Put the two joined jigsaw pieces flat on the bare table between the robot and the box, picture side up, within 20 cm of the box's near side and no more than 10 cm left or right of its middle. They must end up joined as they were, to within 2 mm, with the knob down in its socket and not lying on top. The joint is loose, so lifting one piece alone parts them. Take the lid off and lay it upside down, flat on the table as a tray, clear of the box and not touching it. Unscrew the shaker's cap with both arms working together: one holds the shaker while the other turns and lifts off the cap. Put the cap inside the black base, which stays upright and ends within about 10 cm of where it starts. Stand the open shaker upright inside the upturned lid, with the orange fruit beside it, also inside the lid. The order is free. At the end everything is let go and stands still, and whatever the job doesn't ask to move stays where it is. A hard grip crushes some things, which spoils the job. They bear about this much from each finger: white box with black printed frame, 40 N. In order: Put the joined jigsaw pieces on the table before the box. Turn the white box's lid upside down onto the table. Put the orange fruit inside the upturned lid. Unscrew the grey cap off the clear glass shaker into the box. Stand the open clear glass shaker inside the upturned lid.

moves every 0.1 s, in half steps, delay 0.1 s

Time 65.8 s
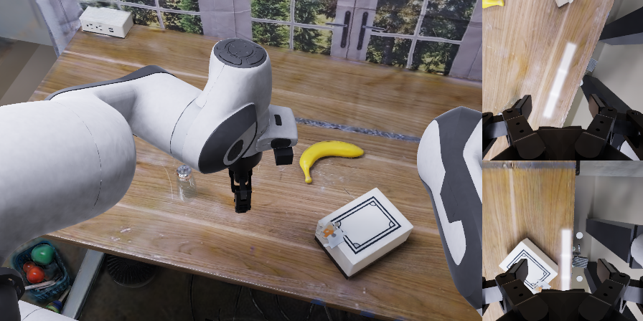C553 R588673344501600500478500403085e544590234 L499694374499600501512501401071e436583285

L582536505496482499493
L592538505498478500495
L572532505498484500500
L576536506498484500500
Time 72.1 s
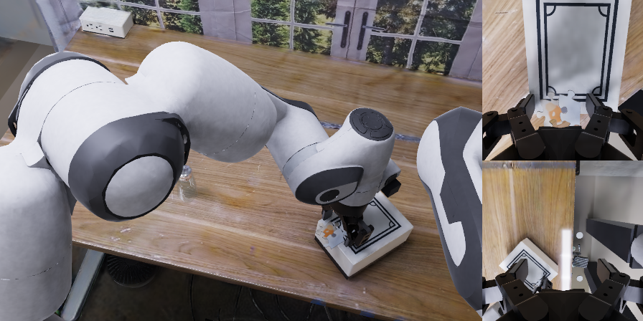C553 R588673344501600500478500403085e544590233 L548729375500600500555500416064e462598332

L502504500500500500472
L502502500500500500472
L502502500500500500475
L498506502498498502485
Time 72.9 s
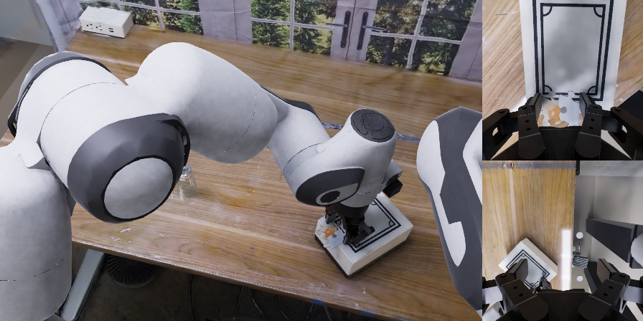C553 R587673344501600500478500403085e544590233 L549728374501600501555500416047e462598332

L496508503
L496508503
L496508503
L496502503
L496496503
L496484503
L496472503
L496456503
L496438501
L500440498
L501446494
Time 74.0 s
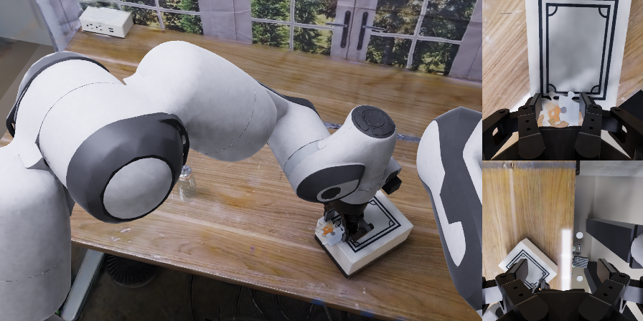C553 R587673344501600500478500403085e544590233 L548727375499600501556501417047e462597331

L502456491
L502466489
L504470487
L504470487
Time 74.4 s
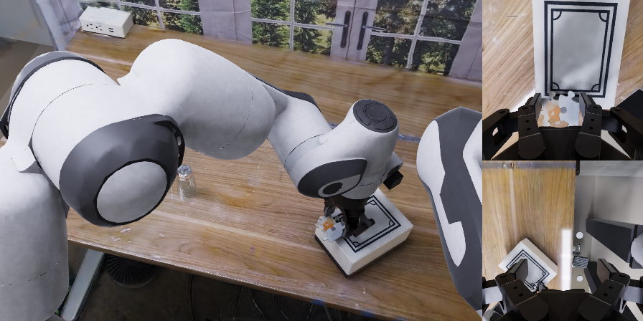C553 R587673344501600500478500403085e544590233 L548724376499600501556502417047e461596330

L502472489
L501478494
L500488498
hold
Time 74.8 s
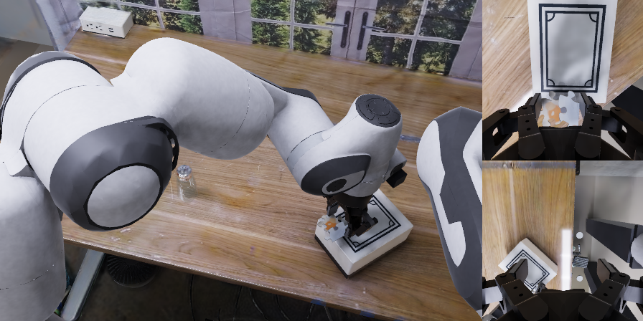C553 R587673344501600500478500403085e544590233 L549720375500600500555501416047e460595328

L498506500
L498508498
L500508498
L500508498
L502506498
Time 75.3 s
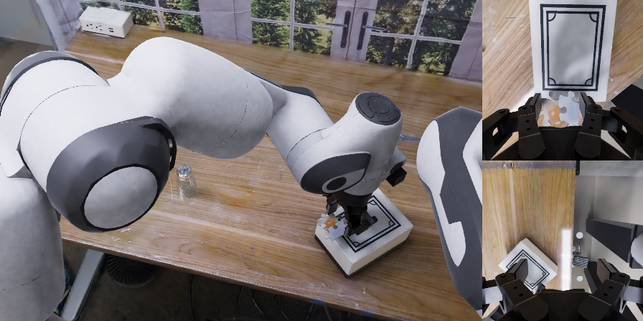C553 R587673344501600500478500403085e544590233 L548720375499600500555501416047e459595328

L502506500
L504504501
L504504501
L504502501
L504502501
L505500503
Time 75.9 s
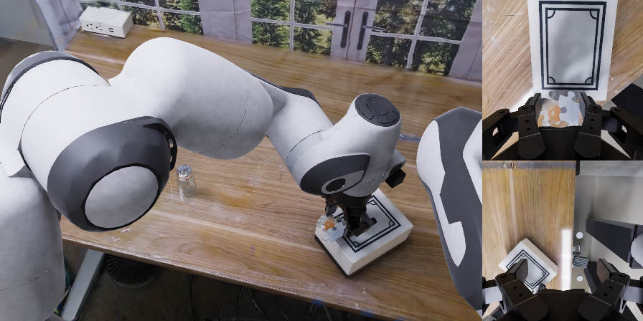C553 R587673344501600500478500403085e544590233 L548721374499600500554500416047e459595328

L505500503
L501498494500514498490
L497498484500530498490
L492498477500544500490
L487498472500550500490
L482496471500554500490
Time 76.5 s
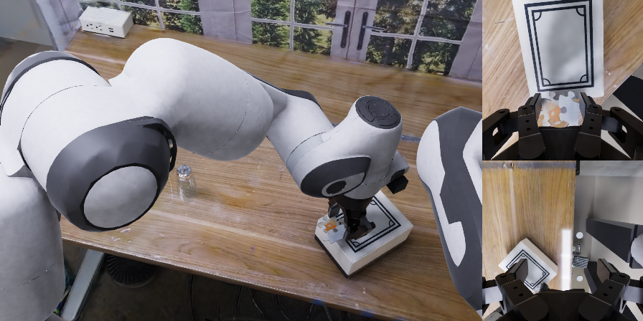C553 R587673344501600500478500403085e544590233 L548721373500600499542500409047e459595328

L478492471502554500490
L474488470502554500490
L472486471504554499490
L470486469504556499490
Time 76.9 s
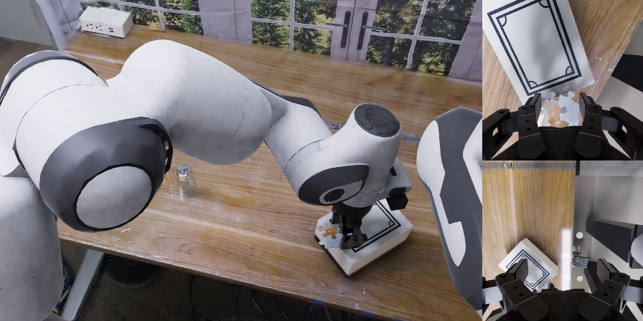C553 R587673344501600500478500403085e544590233 L548722368500600498516498401047e458594328

L470486469504556501490
L470486469504556501490
L472486471504554501490
L472486471504554499490
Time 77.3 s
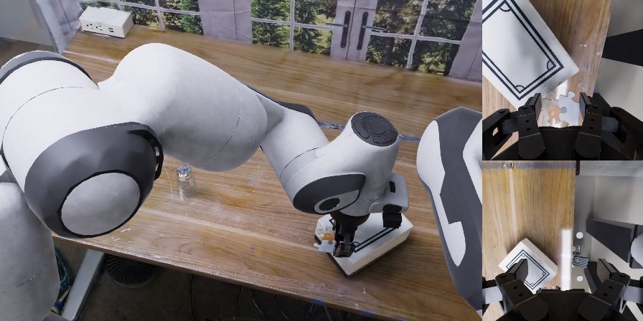C553 R587673344501600500478500403085e544590233 L546721364500600499488499401047e457592325

L470488471504554499490
L470490471504554501490
L468490471504554501490
L470492471504554501490
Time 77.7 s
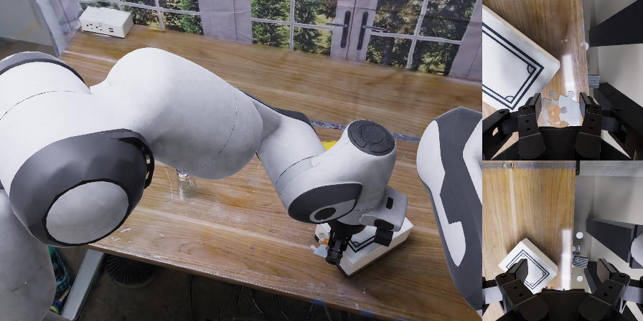C553 R587673344501600500478500403085e544590233 L544721360500600499462499408047e455591323

L471494473504554499490
L471496475504556501490
L471498475504556501490
L471502477504554501490
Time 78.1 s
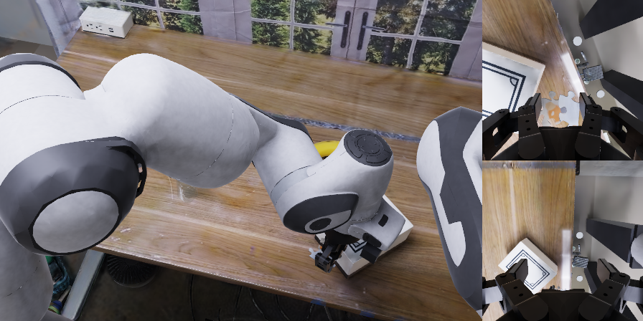C553 R587673344501600500478500403085e544590233 L543721356500600498438499422047e454590320

L473504476504554499490
L474510478504554499490
L474512482504554501490
L477516486504554501490
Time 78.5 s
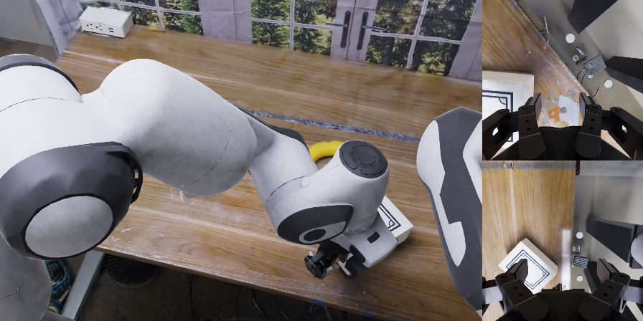C553 R587673344501600500478500403085e544590233 L541723352501600498419499441047e454589319

L480520491504556501490
L483524497506556501490
L486528499504558501490
L490532500502556500490
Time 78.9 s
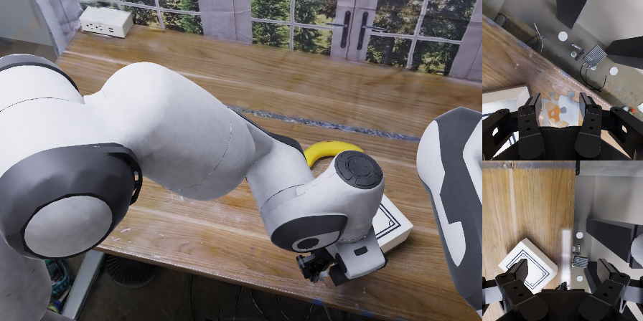C553 R587673344501600500478500403085e544590233 L539726350500600499406500465047e454589320

L492534501502556500490
L494536503502556500490
L494536503502558500490
L494536503500558500490
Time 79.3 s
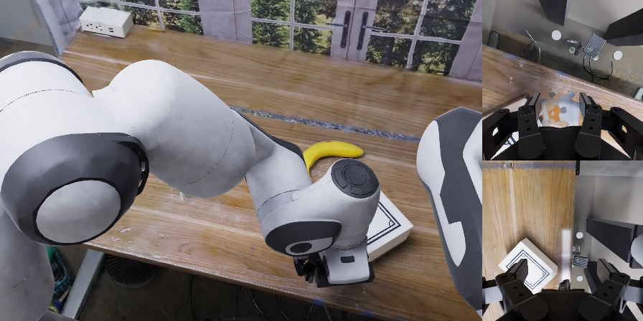C553 R587673344501600500478500403085e544590233 L539730350500600500400500492047e455591324

L496536503500556500490
L497536505500556500490
L499536504502556500490
L499544506502542500490
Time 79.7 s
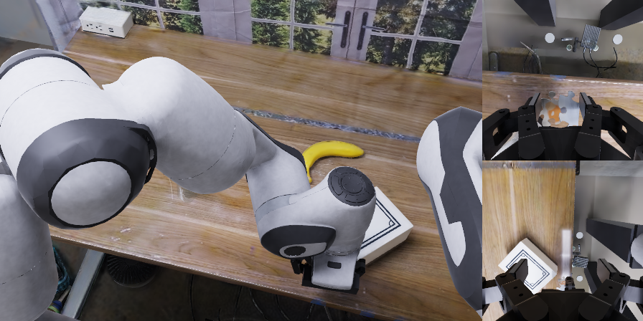C553 R587673344501600500478500403085e544590233 L538735349500600500402500520047e456593328

L499554508502526500490
L501558508500512502490
L503560506500506502490
L507552505
